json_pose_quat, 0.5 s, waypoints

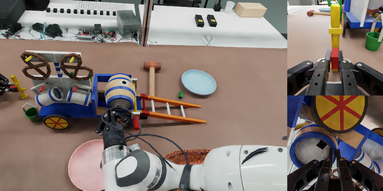R 338 211 142, 99 14 -8, -16 88 -44, 8. L 534 653 55, -2 -98 -21, -100 2 0, 12. Camera -107 182 745, 65 -14 -75, -9 -99 10
{"right": {"position": [0.338, 0.211, 0.142], "rotation": [0.670, -0.216, 0.702, -0.109], "gripper": 0.008}, "left": {"position": [0.534, 0.653, 0.055], "rotation": [0.448, 0.544, -0.556, 0.440], "gripper": 0.012}}

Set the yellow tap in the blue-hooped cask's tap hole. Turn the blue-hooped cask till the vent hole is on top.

{"right": {"position": [0.343, 0.203, 0.132], "rotation": [0.638, -0.298, 0.683, -0.197], "gripper": 0.000}, "left": {"rotation": [0.448, 0.545, -0.555, 0.441], "gripper": 0.000}}
